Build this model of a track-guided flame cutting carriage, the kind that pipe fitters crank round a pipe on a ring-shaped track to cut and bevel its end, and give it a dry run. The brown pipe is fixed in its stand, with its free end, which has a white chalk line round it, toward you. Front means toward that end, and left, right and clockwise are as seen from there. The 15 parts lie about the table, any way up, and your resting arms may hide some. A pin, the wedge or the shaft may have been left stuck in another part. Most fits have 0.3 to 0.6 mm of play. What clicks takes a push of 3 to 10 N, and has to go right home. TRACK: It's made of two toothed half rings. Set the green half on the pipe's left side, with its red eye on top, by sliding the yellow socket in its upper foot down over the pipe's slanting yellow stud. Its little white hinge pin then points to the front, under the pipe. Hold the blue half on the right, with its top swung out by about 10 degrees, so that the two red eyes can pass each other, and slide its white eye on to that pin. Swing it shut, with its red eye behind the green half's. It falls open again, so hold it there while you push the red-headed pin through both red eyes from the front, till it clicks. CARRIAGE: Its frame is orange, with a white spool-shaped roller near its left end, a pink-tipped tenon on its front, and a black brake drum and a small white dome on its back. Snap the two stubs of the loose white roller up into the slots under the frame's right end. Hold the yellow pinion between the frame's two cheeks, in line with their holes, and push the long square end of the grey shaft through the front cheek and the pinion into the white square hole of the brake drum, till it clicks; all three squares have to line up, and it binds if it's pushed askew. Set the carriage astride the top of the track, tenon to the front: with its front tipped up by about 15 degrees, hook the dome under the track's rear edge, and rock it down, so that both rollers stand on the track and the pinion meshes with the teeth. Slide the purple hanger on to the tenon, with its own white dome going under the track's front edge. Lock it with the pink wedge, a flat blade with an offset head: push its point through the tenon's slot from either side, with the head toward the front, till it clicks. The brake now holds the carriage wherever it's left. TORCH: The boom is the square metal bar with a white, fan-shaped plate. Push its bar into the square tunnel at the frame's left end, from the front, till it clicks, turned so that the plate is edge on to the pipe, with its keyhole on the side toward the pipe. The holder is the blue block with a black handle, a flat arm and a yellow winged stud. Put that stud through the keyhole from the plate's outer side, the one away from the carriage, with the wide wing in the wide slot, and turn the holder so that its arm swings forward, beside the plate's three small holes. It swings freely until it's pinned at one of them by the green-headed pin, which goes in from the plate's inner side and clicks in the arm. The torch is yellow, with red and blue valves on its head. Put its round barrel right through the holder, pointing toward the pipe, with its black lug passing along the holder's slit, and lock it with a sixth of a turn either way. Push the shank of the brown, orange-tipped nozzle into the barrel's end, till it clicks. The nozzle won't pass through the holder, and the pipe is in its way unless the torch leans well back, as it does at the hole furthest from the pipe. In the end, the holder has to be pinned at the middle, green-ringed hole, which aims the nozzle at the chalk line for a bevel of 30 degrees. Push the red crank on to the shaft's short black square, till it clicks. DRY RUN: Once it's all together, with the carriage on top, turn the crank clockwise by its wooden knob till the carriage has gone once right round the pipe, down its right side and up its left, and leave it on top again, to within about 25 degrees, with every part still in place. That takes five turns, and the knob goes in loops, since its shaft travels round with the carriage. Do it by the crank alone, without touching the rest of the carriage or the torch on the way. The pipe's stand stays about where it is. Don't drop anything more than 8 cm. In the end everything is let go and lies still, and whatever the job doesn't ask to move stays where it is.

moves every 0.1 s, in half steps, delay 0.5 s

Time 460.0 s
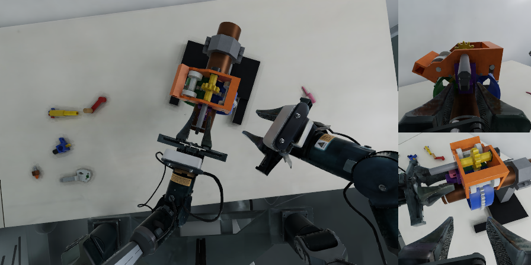C588 R528614259441572536557505582050 L501623263529506596596502471034

L484504484
L484504484
L484506484
L484506482
L484506482
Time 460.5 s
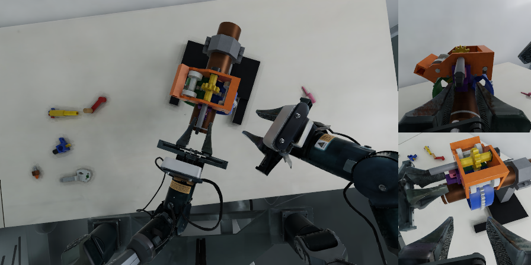C588 R528614259441572536557505582050 L501621259530504595595501470034

L484504487
L486504491
L487504496
L489506497
L489506497
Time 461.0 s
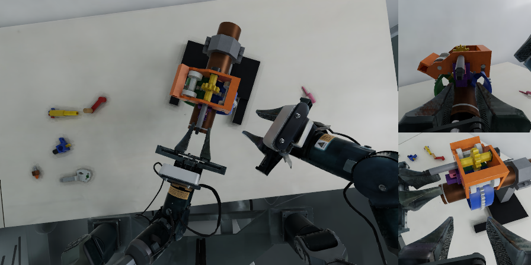C588 R528614259441572536557505582050 L500621256530504595595501470034

L489506497
L492504497
L496502499
hold
hold
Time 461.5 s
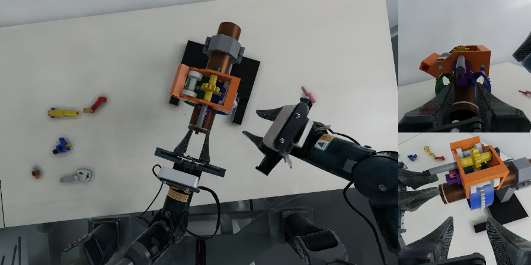C588 R528614259441572536557505582050 L500621255530504595595500470034

hold
R527494513503510492500
R555486524504520484500
R551486523504518484500
R558502524506520483488
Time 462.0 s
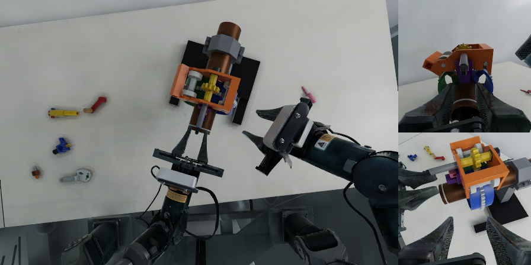C588 R528614259441572536557505582050 L499622255529504596596501471034

R564520524509520480488
R568526528510522479494
R576532531513524479500
R582534531514526477500
R579532528514524477500
R582528528517522475500
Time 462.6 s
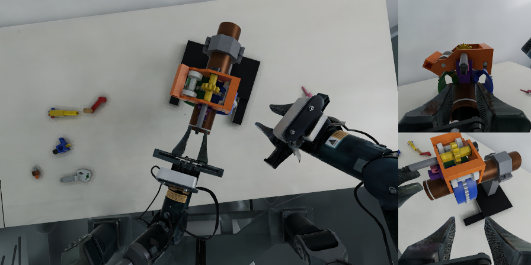C588 R536614263451576543565498576042 L499622255529505596596501471034

R583526527518522473500
R579524526518520476500
R582522526523518475500
R585520526525516472500
R572516521523512475500
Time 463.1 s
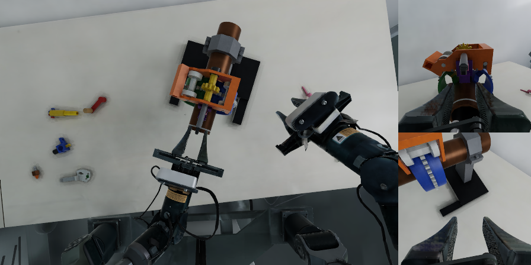C588 R550620268469579553574485566039 L499622255529505596596501471034

R575514521528508472500
R578516521533504470500
R557510517527500479500
R540514517528492483500
R533522518533484484500
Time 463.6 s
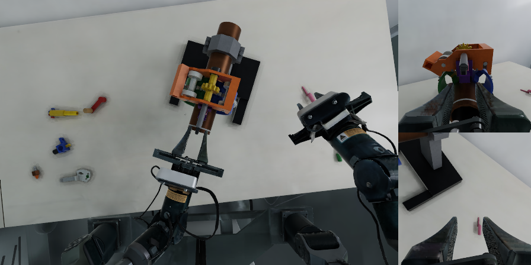C588 R567626273492575566577463551039 L499622255529505596596501471034

R527538518530480493500
R508532511520480503500
R493540510514474514500
R500552511506476528500
R510568513500480540500
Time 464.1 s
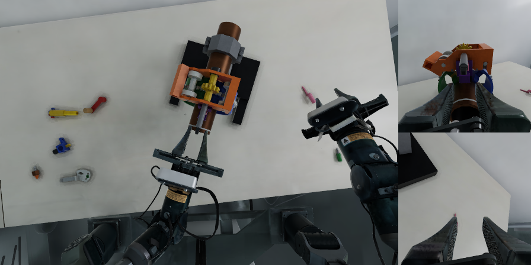C588 R581629276504562578571443541039 L499622255529505596596501471034

R517572506494486548500
R523566506491488551500
R527560501490492549500
R528560494487494549500
R524558487487496547500
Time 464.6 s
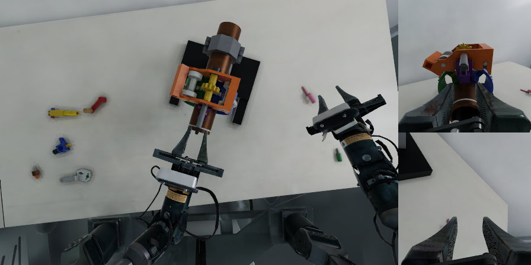C588 R586638280492552585570442542039 L499622255529505596596501471034

R520552483489498542500
R511542483491498534500
R504534487494496525500
R497528492497496520500
R494524494499496516500
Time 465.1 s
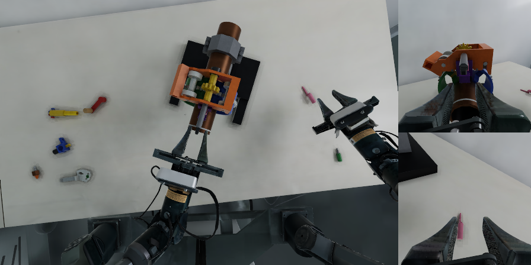C588 R593653280474553580582468548039 L499622255529505596596501471034

R493520496500496511500
R493514496500496508500
R493512496500496508500
R493512496500496508500
R493512496500496508500
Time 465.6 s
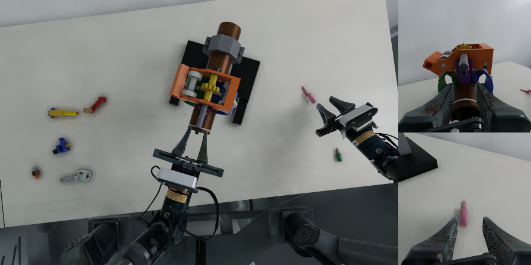C588 R599664278463552577587491548039 L499622255529505596596501471034

R492510494500496508500
R490504496501496507500
R490498496503496506500
R490496499501496504500
R490496499
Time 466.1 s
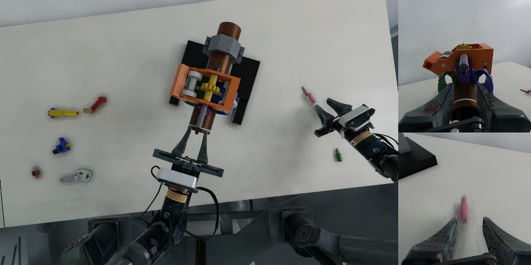C588 R599667277461552576588496548039 L499622255529505596596501471034

R489496497
R489496497
R492496497
R493498499
R496500499
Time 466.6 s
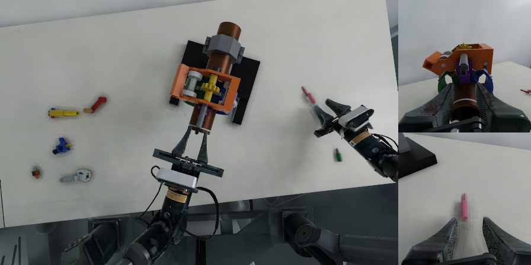C588 R600669277460552576588498548039 L499622255529505596596501471034

hold
hold
hold
R493506504
R487512510503502500500
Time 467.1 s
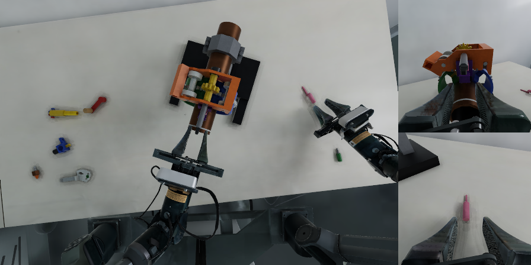C588 R599669277458551575587499549039 L499622255529505596596501471034

R486516514
R480516517
R482514518
R484512518
R489510514
R493508516
R496506518
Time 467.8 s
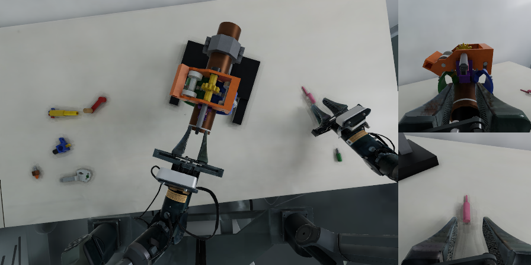C588 R597670278459550576588499548039 L499622255529505596596501471034

R497506520
R499504516
R501504513
R500504511
R500504511
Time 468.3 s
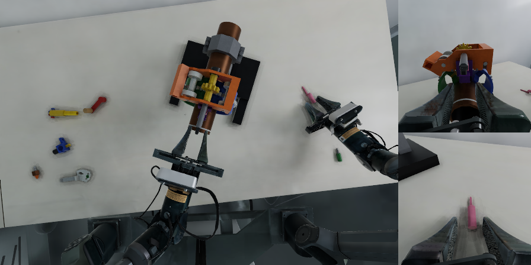C588 R594673280458550576588500548039 L499622255529505596596501471034

R500504511
R501502510
R503502508
R504502507
R504502507
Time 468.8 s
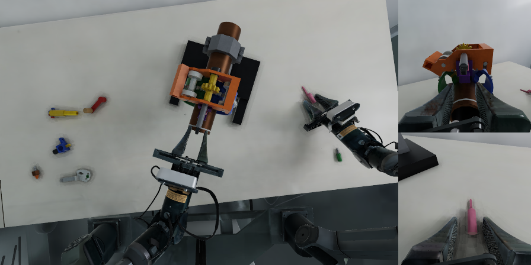C588 R593674282458549576588500548039 L499622255529505596596501471034

R503502506501500496462
R504500504500500497462
R503502503500500497478
R501502501499502499490
R500502500499500499490
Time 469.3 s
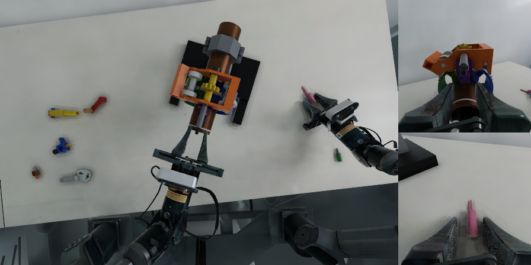C588 R593674283458549576588500548039 L499622255529505596596501471034

R501502499500500500490
hold
hold
hold
hold
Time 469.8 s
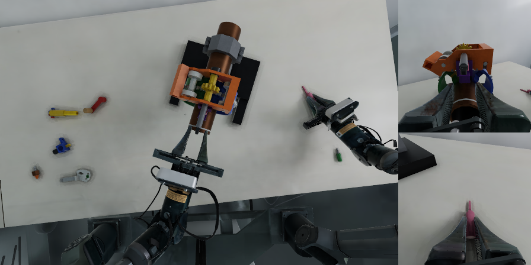C588 R593674284459549577588499548011 L499622255529505596596501471034

R500484497 L490482479499502499500
R499468499 L480462458497502497500
R496454499 L482446445490512490500
R493444499500500500490 L490442445482520484500
R472438497504494490490 L503452458477528483500
R451434496507488482490 L514460469479532484500
R445442496507486479490 L516476479483528489500
R441442494511486480490 L517476483486526491500
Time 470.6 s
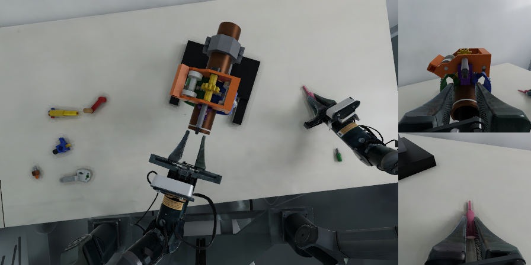C588 R594673284459550577588498548011 L497618252529504595596500470034

R439442493514486480490 L517472483486528491500
R434438493516484479490 L517466483484530490500
R429436491520484480490 L513462484486530494500
R428438487523484483490 L509458486486530497500
R426440486524484484490 L503460486486528500500
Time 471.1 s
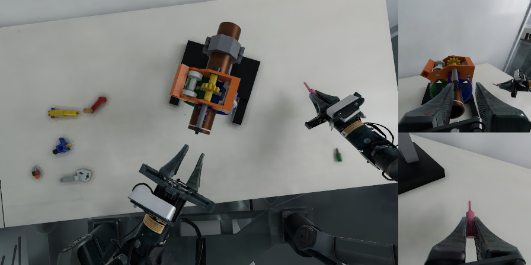C588 R588660284460551576584487553011 L498607243546511588588484455034

R426442483525484486490 L490470487486524506500
R426442480527484487490 L477478489487520513500
R431446479527484487490 L470484493487516516500
R431446476528484489490 L455494497487510521500
R428442473531484489490 L441504500484504527500
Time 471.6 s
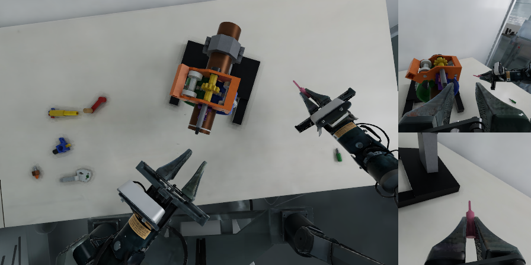C588 R574649283458548577574468560011 L499601240562518576578475442034

R432444472530484490490 L438508500486502528500
R432442469531484492490 L428512504486494528500
R434442465534486492490 L421516506487490530500
R441448466533488493490 L425514507486488525500
R446448463533488493490 L421514506487486527500
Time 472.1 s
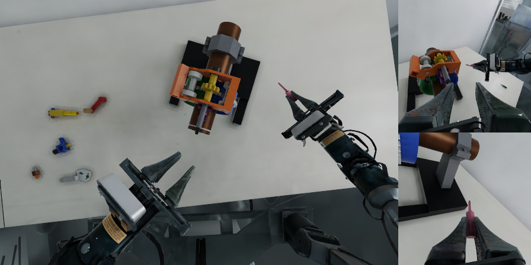C588 R560639279454540579562450561011 L492598239568531567573476437034

R449448460534488492490 L418514506489482525500
R453450462533490493490 L419512504490482524500
R456452459534492492490 L415512506491480525500
R460452458535492490490 L412512506491480525500
R463454458533492490490 L414510504493480524500
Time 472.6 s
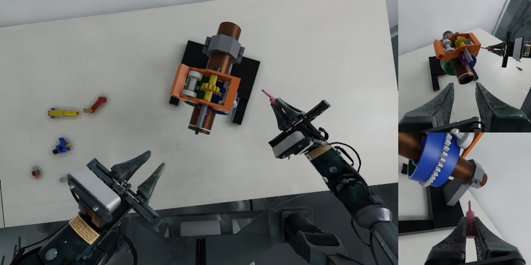C588 R547630273449529581549433555011 L477602239557550565580485442034

R466452452538494487490 L443504503497486517500
R465450445541494484490 L470498501499492510500
R466452443545496480490 L487494501
R470456445547496479490 L493492501
R466466458544496476490 L496490501
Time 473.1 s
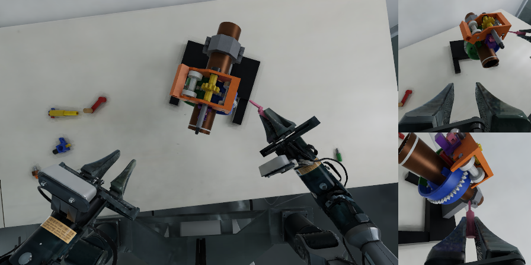C588 R538623265445518581539419544011 L462606240540562567587496451034

R459470470541494473490 L496490501
R448480487534490475490 L496494501
R445492501524490479490
R446496508518490484490
R460490508514492492490
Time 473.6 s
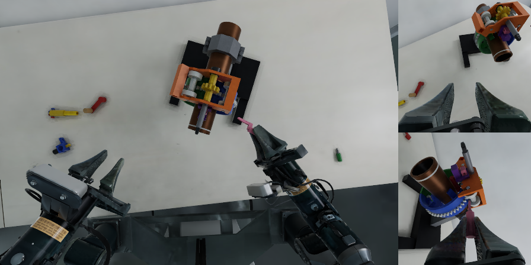C588 R529616254441505581521405521011 L455607240532566568590502456034

R475488514510494496490
R480488520508496497490
R484490518507496499490
R491492517506496500490
R500490517
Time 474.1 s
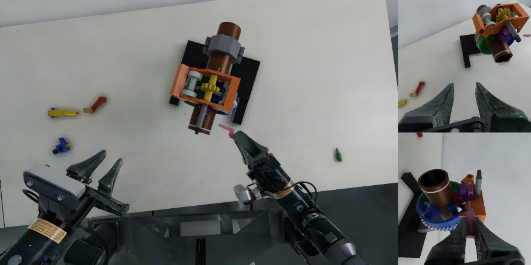C588 R518616252436503577501400504011 L455606240531566568590502457034

R503488517503498506490
R504486518501500507490
R504484518503500508490
R503484514504500507490
R500486508503498506490
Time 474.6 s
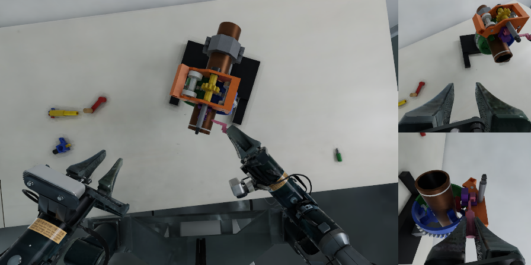C588 R515617255434503575496400501011 L455606240531566568590502457034

R499484504501498507490
R499484501501498507490
R499486501501500507490
R501488501503500506490
R501488501503500506490
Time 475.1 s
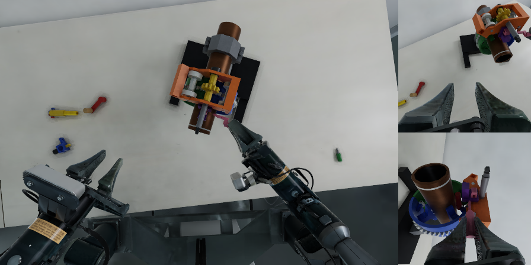C588 R516617258434503575496400501011 L455606240531566568590502457034

R500490500
R500494500
hold
hold
hold
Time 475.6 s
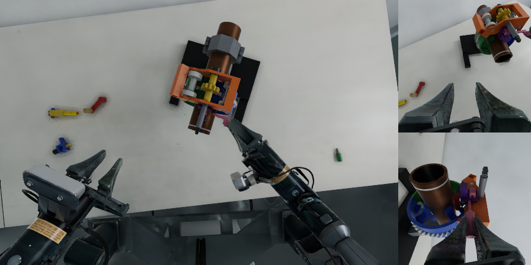C588 R516616258433502575497400501011 L455606240531566568590502457034

hold
hold
L528496511497504500516
L557492520494508500516
L568492526494510500507
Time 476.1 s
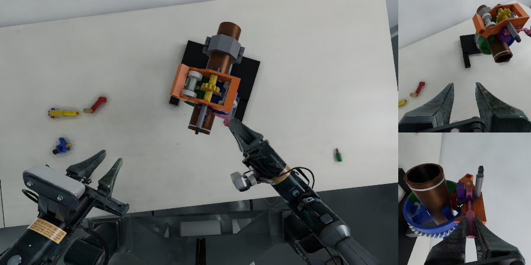C588 R516615258433500575499400500011 L455606240531566568590502457034

L574498528493510501500
L578502530492510503500
L572498527492510503500
L574498526492510503500
L572500524492510503500
L571502523492510503500
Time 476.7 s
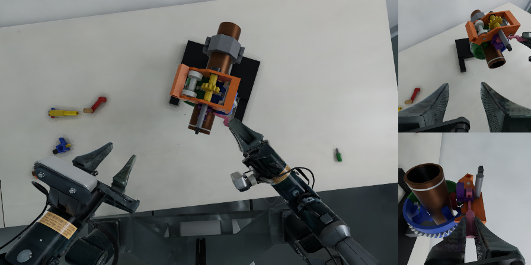C588 R516615258433500575499400500011 L461604243534566567589501454050

L548506514493508501500
L540506511493506501500
L538506510494506503500
L541504507494506503500
L537506506493506501500
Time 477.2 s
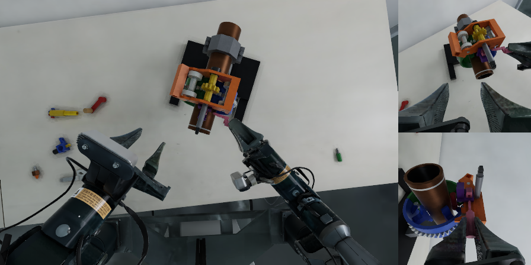C588 R516615258433500575499400500011 L477602250538570561585500447050

L530506504493504501500
L525506503496504501500
L525508500494504500500
L525508500494504500500
L524508501494504500500
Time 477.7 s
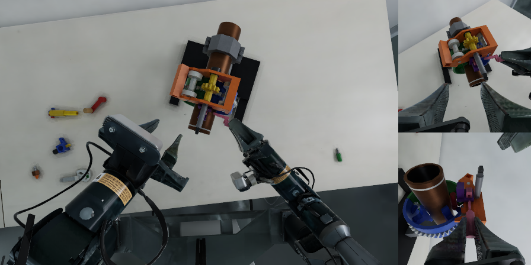C588 R516615258433500575499400500011 L485601253539572558583500444050

L521508499494504500500
L517508497
L514508494
L511508494
L510510493
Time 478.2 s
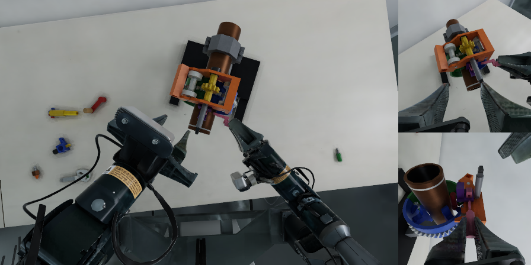C588 R516615258433500575499400500011 L488601255539573556582500443050

L510510493
L510510493
L508510494
L506506497
L501504499
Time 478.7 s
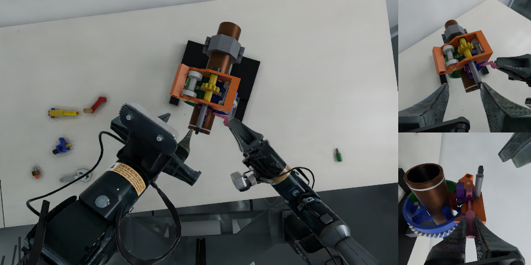C588 R516615258433500575499400500011 L489601255540573556582499443050

hold
hold
hold
L490464521499498490500
L482428541497496480500
L470430558487492473500
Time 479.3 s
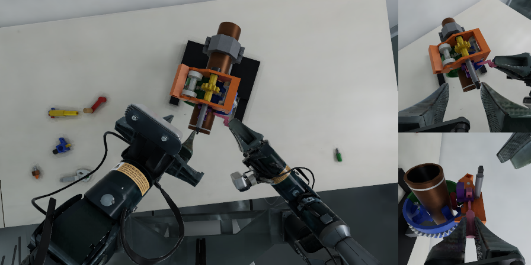C588 R516615258433500575499400500011 L491602255540574554582498442050

L465450561479488470500
L466486554472488469500
L470506549468490470500
L476518544466492469500
L479522541468494467500
L482528535469496466500
L486530534470498465500
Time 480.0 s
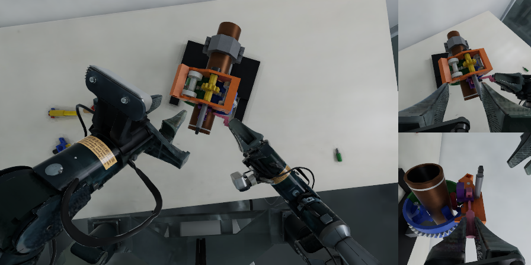C588 R516615258433500575499400500011 L487592264549571551583481448050

L490534530473498462500
L493540527473498462500
L497548523476498462500
L501550518476498465500
L503540511483498472500
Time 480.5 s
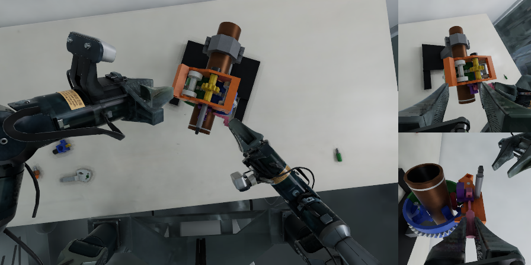C588 R516615258433500575499400500011 L482597272562569537578451461050

L501534507487496479500
L501528504492496483500
L500526506493496487500
L499524507496496490500
L497522506496496490500
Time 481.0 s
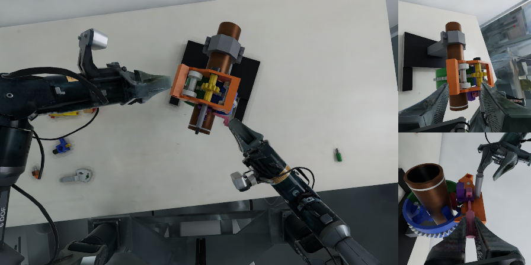C588 R516615258433500575499400500011 L482605277578557527563427474050

L497520506497494492500
L496520507496494493500
L496520507496494493500
L496516504497496494500
L494512503
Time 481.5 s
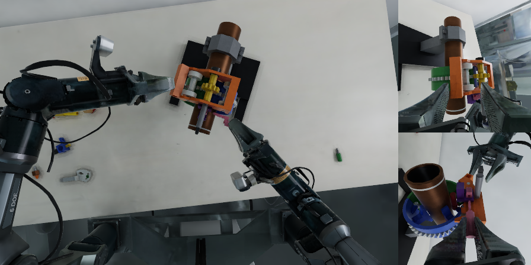C588 R516615258433500575499400500011 L484611278583550525555419479050

L494506503
L493504504
L493504504
L493504504
L494504503
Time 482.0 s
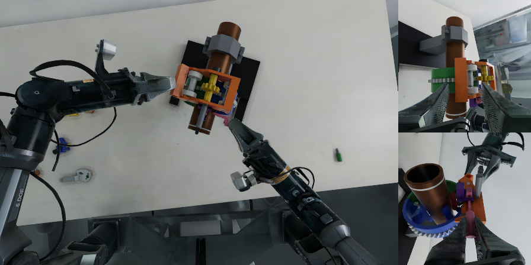C588 R516615258433500575499400500011 L484614278585547526552416482050

L497504500
hold
hold
hold
hold
L508504506497500500500
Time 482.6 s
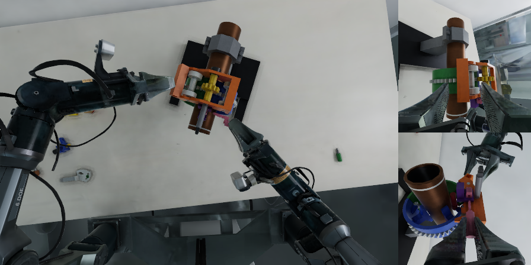C588 R516615258433500575499400500011 L484614279585546527551416483050

L517510511
L514508511
L518504510
L524498507
L523496506
L521496504
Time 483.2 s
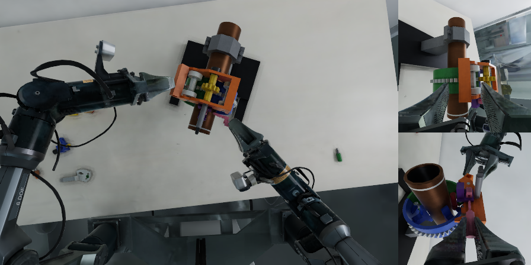C588 R516615258433500575499400500011 L484615279584546527551416483050

L520496506
L521498507
L520496506
L516494504
L514492503
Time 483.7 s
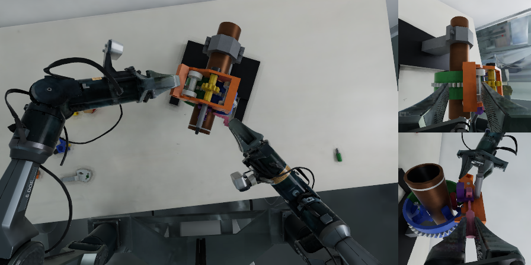C588 R516615258433500575499400500011 L486618281584547527552416485050

L514492503
L513492501
L510492501
L508492503
L507492501
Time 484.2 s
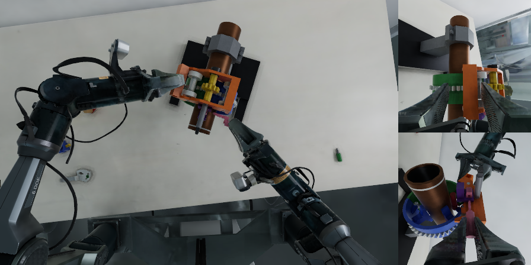C588 R516615258433500575499400500011 L488619281584547527552416485050

L507492501500502497460
L507492501500502497460
L506494500499500499466
L501500499500500500481
L501502499500500500481
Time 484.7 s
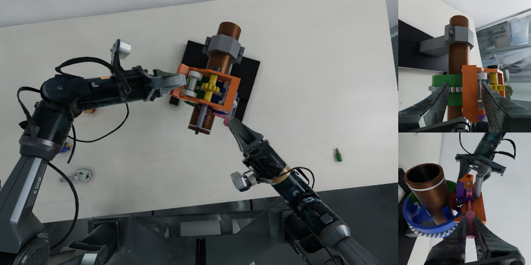C588 R516615258433500575499400500011 L489619282584547527552416485050

L501502499500500500481
hold
hold
hold
hold
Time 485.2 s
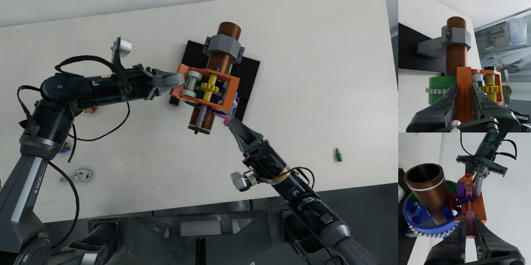C588 R516615258433500575499400500011 L490618282585546527551416484020

R494498503500498497490
R493498504500496494490
R493500504500496494490
R496500504
hold
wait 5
